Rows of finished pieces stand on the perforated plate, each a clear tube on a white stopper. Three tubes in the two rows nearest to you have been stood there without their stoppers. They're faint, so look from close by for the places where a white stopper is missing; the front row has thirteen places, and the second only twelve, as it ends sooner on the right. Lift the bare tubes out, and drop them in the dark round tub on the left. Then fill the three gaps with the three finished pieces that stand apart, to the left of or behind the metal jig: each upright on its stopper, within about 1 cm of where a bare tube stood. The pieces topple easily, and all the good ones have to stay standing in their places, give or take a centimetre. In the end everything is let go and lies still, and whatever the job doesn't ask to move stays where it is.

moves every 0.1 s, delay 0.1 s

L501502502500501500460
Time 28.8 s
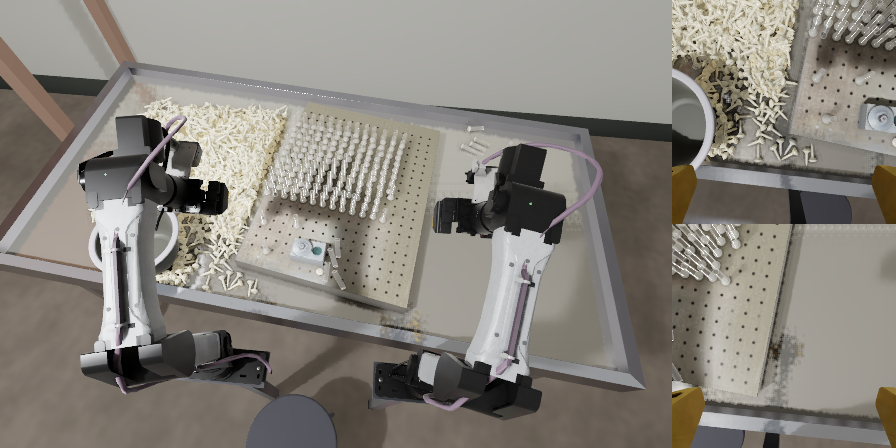C560 R572654342502590543600501494094 L435653351504589545600499494094

L502504504500502501460
L505509510499505502460
L507512516499508502467
L512518523498513504479
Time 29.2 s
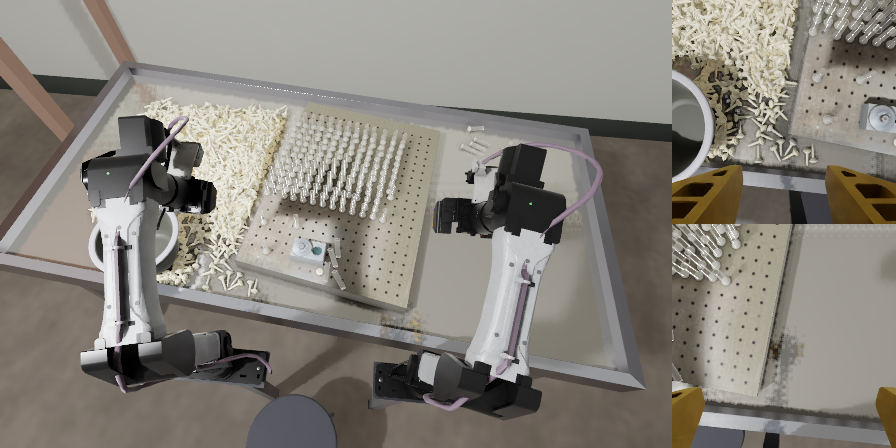C560 R572654342502590543600501494094 L435655353504590544600500492036

L515523527498516504495
L517525530497519505500
L517527530497520505500
L516522526498518505500
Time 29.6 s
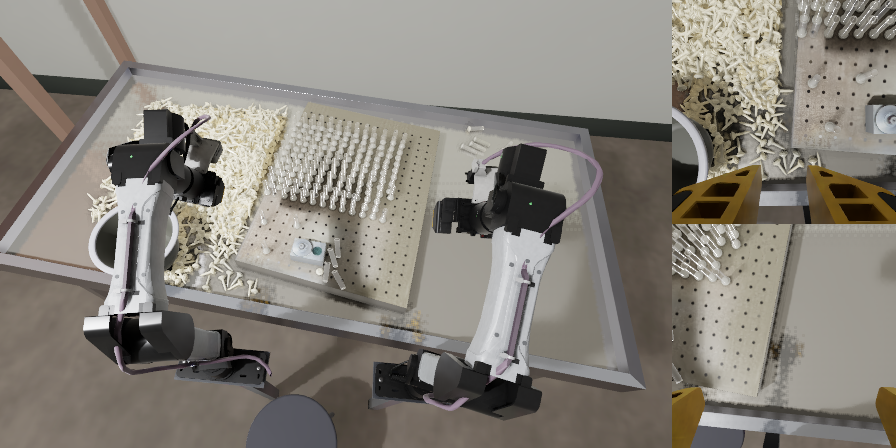C560 R572654342502590543600501494094 L439663362507591540597503477023

L516522525498518504500
L518522527498519504500
L517521526499518504500
L518520528499519504500
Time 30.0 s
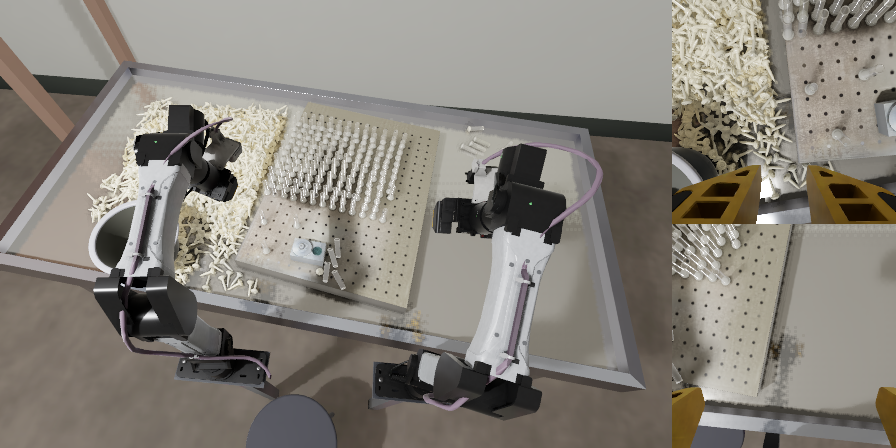C560 R572654342502590543600501494094 L442672370509594534592506461023

L519517531501520504500
L518513530501519503500
L519512532502519503500
L520512534502520502500
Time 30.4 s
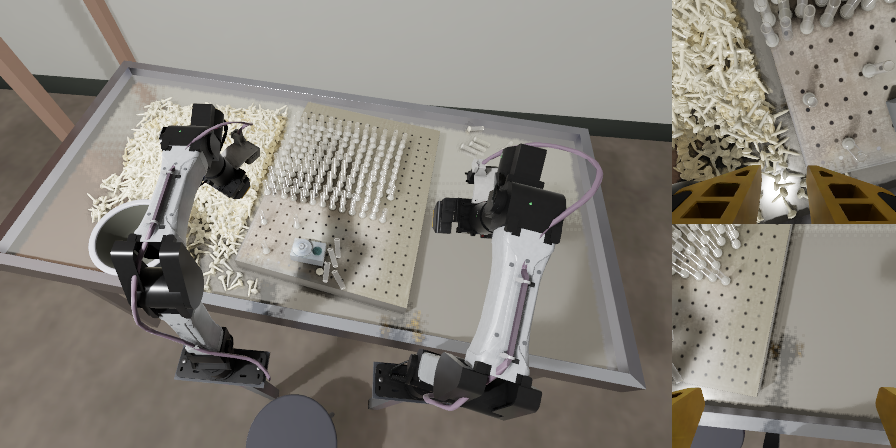C560 R572654342502590543600501494094 L446681378510596527583507445023

L519510533502519502500
L520514533502519502500
L521515535502520502500
L520512532502519502500
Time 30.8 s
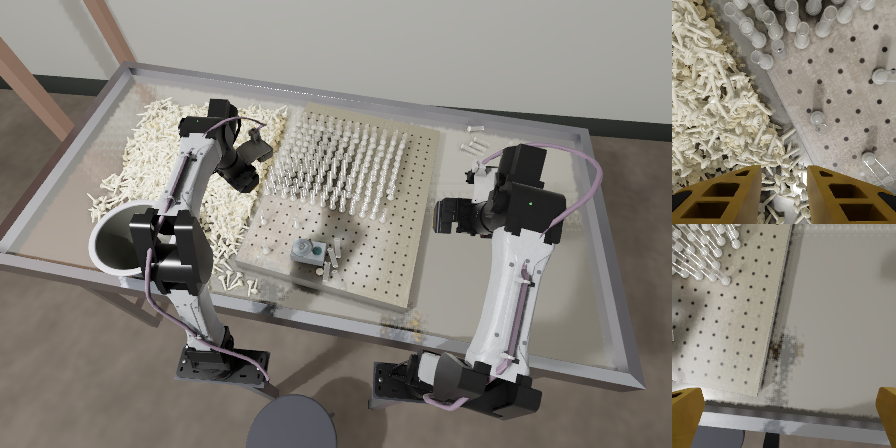C560 R572654342502590543600501494094 L450688387511597523572508431023

L520516532501519502500
L520518531500518502500
L520519530499518502500
L516512521500513501500
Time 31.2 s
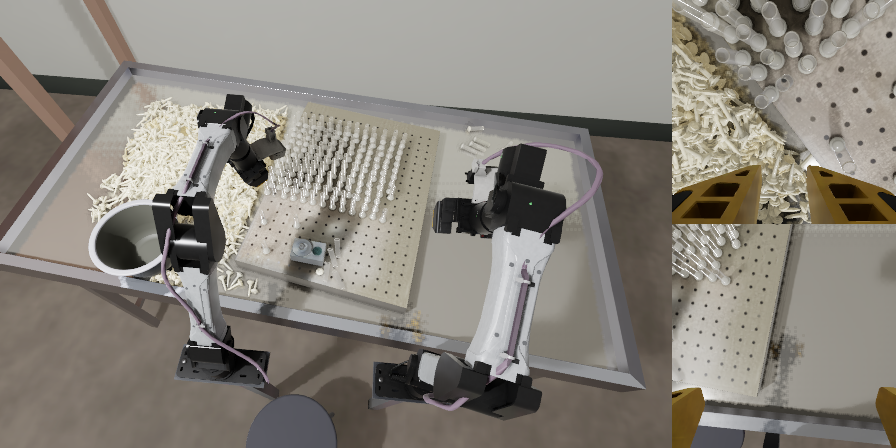C560 R572654342502590543600501494094 L454696397511598518559508420023

L513511516500509500500
L510509513500506499500
L510511513499504499500
L510514510498504499500
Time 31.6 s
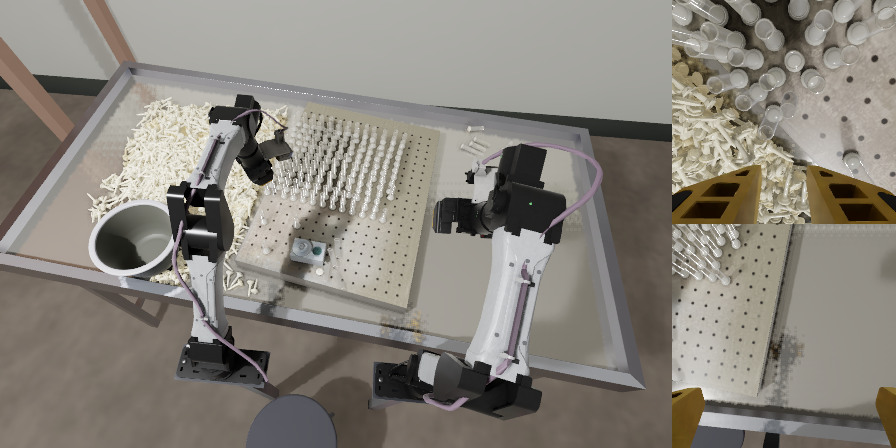C560 R572654342502590543600501494094 L456702401511598514552506415023

L510511509499503499500
L510507509500503499500
L509504509500503499500
L508504509
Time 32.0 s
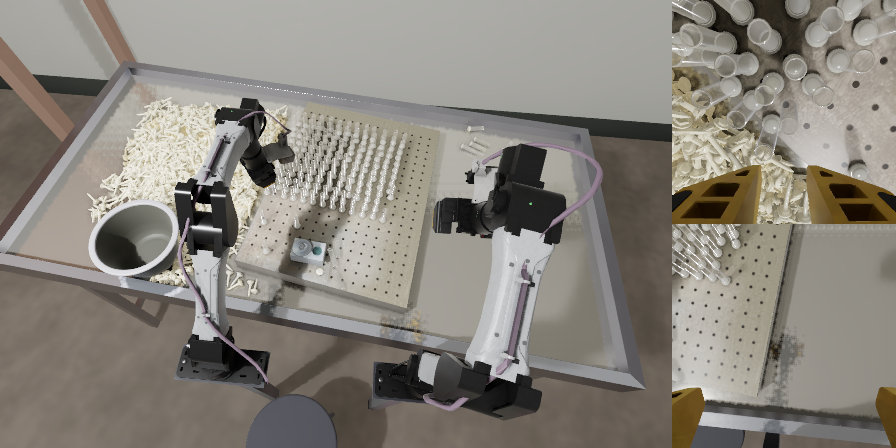C560 R572654342502590543600501494094 L457706403511599510551503414023

L508506508
L508506507500502499500
L508503507
L508501506
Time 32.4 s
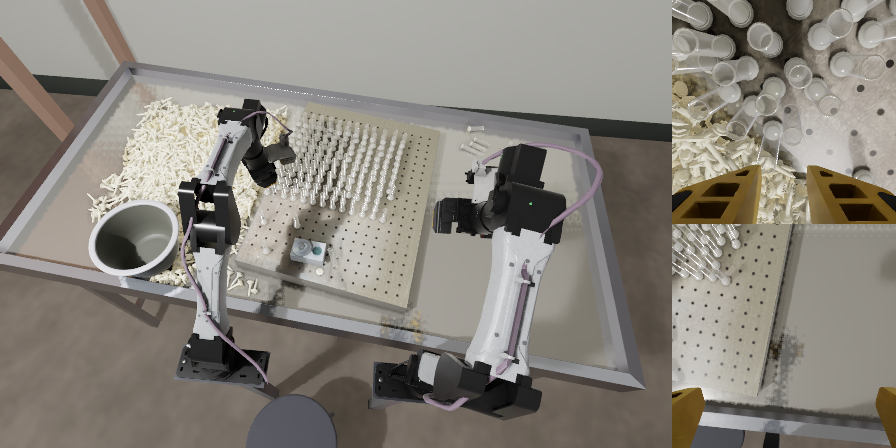C560 R572654342502590543600501494094 L457709404511599508550502414023

L507499505
L507498505
L506498505
L506498505
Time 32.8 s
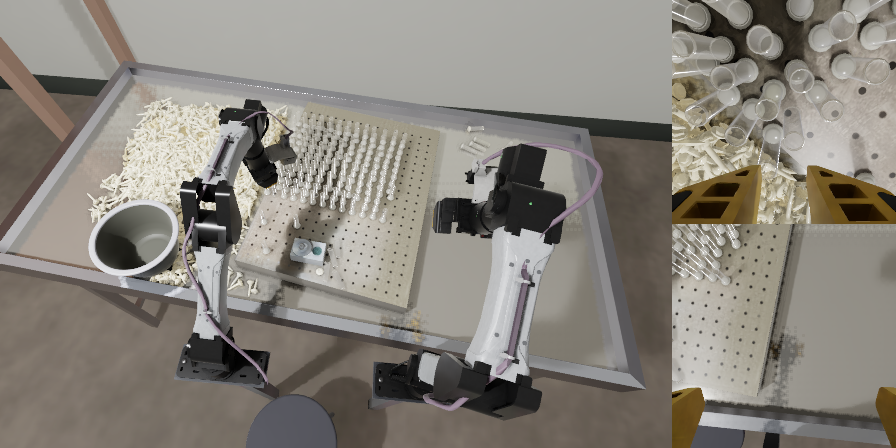C560 R572654342502590543600501494094 L458709404511599508550502413023

L506499503
L504500502
L502500501
hold
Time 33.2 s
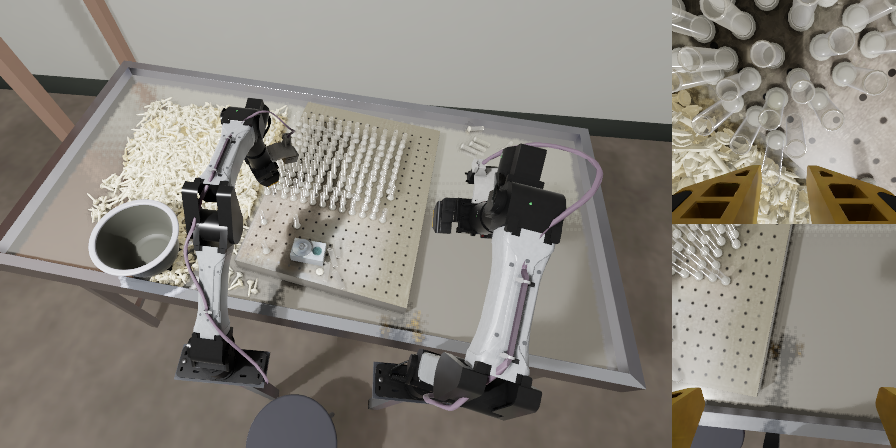C560 R572654342502590543600501494094 L459709405511599509549503413023

hold
hold
hold
hold
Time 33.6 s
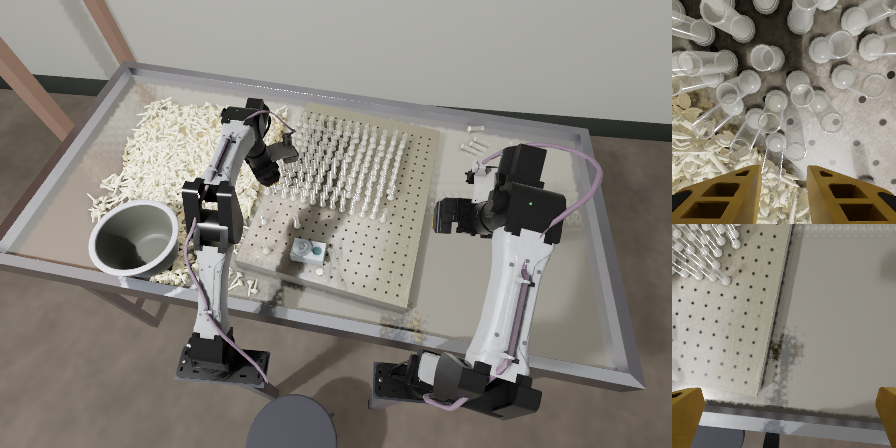C560 R572654342502590543600501494094 L459709405512599509549502413023

hold
L502501498499501500500
L504503497
L505504496498501500500
L505506497
